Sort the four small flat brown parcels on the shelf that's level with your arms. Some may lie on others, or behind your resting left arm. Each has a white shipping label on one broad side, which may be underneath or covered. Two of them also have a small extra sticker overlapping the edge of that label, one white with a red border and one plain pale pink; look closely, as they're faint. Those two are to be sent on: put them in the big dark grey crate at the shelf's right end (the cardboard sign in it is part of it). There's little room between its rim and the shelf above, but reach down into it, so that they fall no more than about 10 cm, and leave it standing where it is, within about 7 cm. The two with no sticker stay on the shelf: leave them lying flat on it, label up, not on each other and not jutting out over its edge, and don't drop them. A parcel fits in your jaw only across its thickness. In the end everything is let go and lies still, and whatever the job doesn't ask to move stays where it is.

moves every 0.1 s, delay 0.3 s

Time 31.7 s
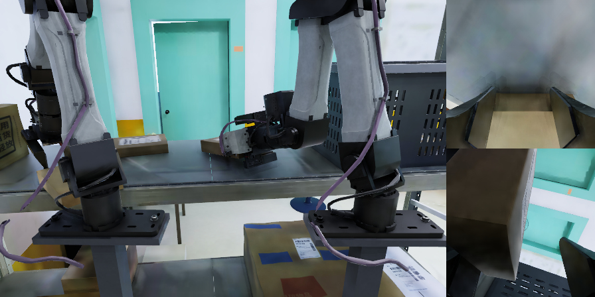C518 R522558444458529586481405523086 L393568420477594523570500571068

R501497501
R501497501
R501497501
R500497501
R501497501
R500497501
R500497501
R500498501
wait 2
R501499499498500499500
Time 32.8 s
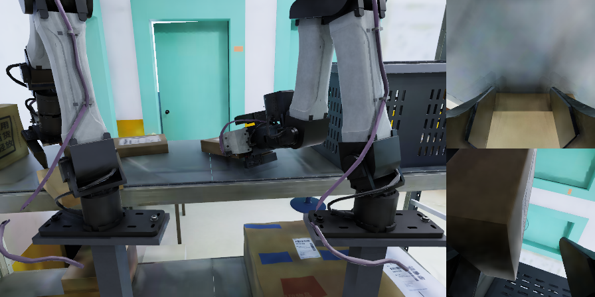C518 R522558444458529586481405523086 L393569419477594523570500571068

R501499498495500497500
R502500496491500495500
R503503495488500494500
R503508494486500493500
R504513493484500492500
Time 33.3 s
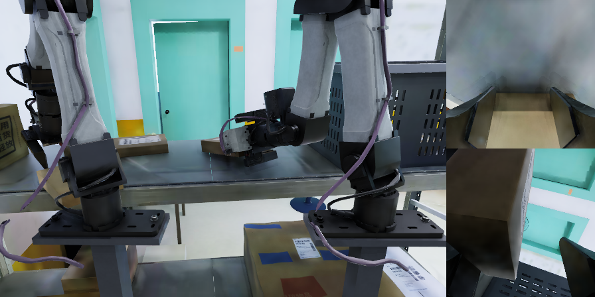C518 R522556443458531585481405524086 L393569419477595523570500571068

R505516491482500491500
R505516490482500490500
R507514488482500490500
R508513486481501490500
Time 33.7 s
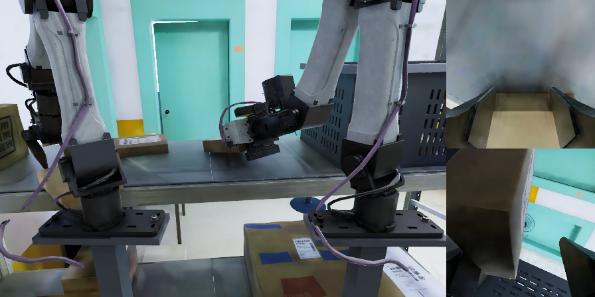C518 R523554442460540582476409533086 L393569419477595523570500571068

R511513480481500490500
R513513476481500490500
R515504467483503496500
R517494461485506501500
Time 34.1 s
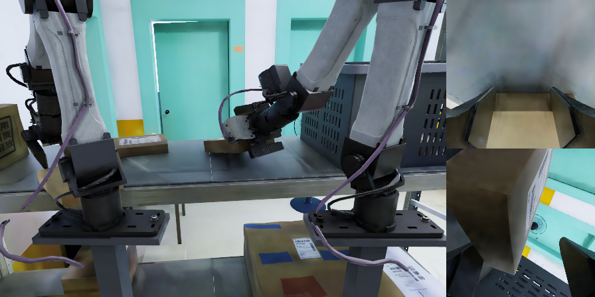C518 R525554439463554576469416545086 L393569419477595523570500571068

R505483462482512514500
R495482463476517523500
R483492465470520529500
R477498465468522533500
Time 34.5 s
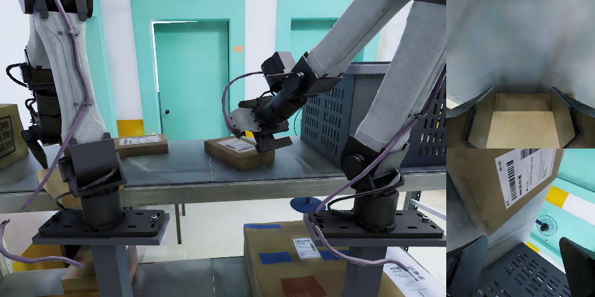C518 R528549431465561571470421553086 L393569419477595523570500571068

R470507463466523535500
R467510464466524535500
R461509466466525536500
R458509469467526536500
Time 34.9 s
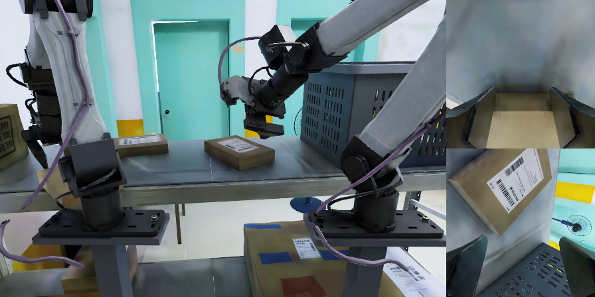C518 R522541423459563566501428570086 L393569419477595523570500571068

R456512471466526535500
R453514473466527534500
R450511477468527534500
R446507480469528535500
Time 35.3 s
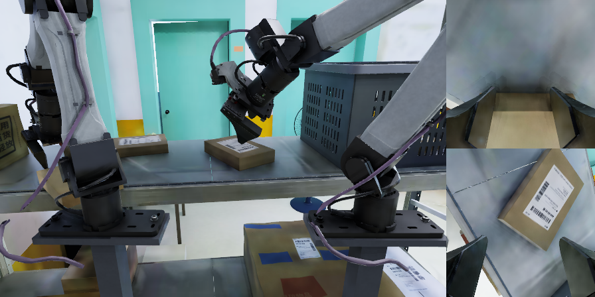C518 R510542412450565558537456582086 L393569419477595523570500571068

R445506483470529535500
R445506484469530535500
R446508485469530534500
R447509485469530533500
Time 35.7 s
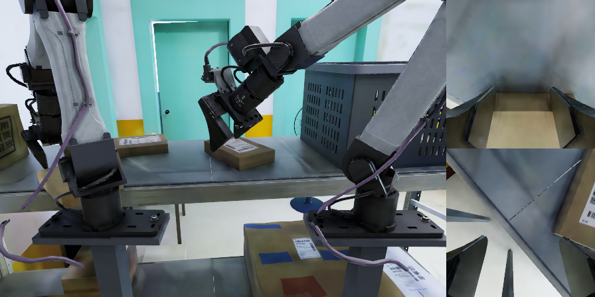C518 R496545403443566548562497578086 L393569419477595523570500571068

R448511485468530532500
R449514485467530531500
R450515486466529531500
R450515487466529531500
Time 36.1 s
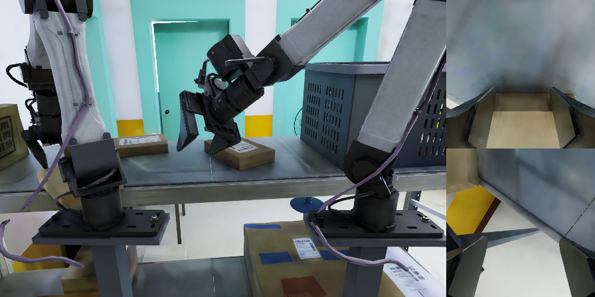C518 R480546397435561544573538556086 L393569419477595523570500571068

R449515489466529532500
R447515490466529532500
R441517495469527531500
R433515501472525530500
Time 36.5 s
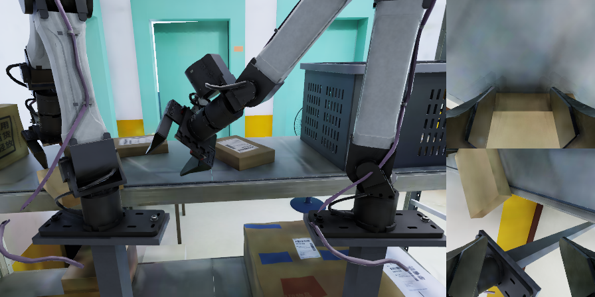C518 R465551391429557541569569522086 L393569419477595523570500571068

R432510510481519524500
R437507516490514518500
R448506518495510512500
R456510516497507507500
